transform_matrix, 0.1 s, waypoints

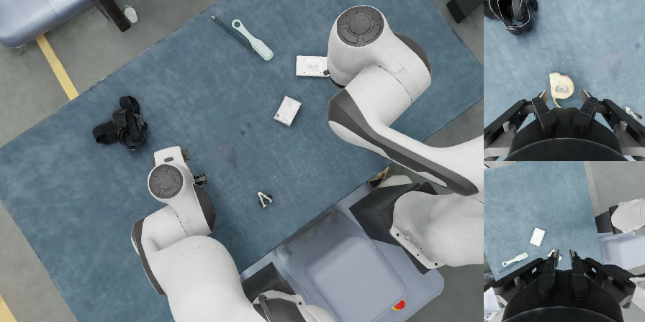R 397 -198 294, -9 -13 -99, -97 23 6, 24. L 444 252 80, 4 3 -100, -33 -94 -4, 72. Camera 302 137 1212, 10 -5 -99, -57 -82 -1
right matrix: -0.220 -0.971 -0.094 0.397 -0.964 0.231 -0.129 -0.198 0.147 0.062 -0.987 0.294; gripper: 0.024
left matrix: 0.945 -0.326 0.043 0.444 -0.327 -0.945 0.026 0.252 0.032 -0.039 -0.999 0.080; gripper: 0.072

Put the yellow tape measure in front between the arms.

right matrix: -0.210 -0.974 -0.091 0.397 -0.968 0.220 -0.124 -0.198 0.141 0.062 -0.988 0.294
left matrix: 0.954 -0.300 0.002 0.447 -0.300 -0.954 -0.003 0.264 0.003 0.002 -1.000 0.076; gripper: 0.085
